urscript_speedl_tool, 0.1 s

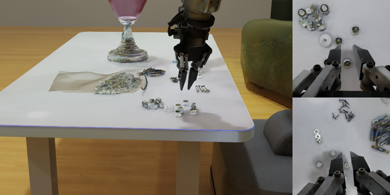R 130 296 1466, -13 89 -43, -98 -4 21, 13. L 99 303 1073, -12 95 29, 92 0 38, 19. Camera 365, 0 30 96, 100 0 0

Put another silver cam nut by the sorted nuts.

speedl(in_tool([0.158, -0.005, 0.039, -0.11, 0.49, -0.21]), a=5) # right
rq_move(219) # right
speedl(in_tool([0.018, -0.041, 0.014, 0.43, -0.18, -1.15]), a=5) # left
rq_move(203) # left
